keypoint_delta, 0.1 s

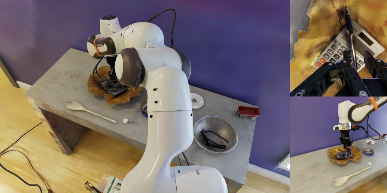R -158 898 847, 1 99 -13, -18 -12 -98, 32. Camera 988, 0 78 63, 100 1 0

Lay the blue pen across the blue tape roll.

R494504509498499492504499501
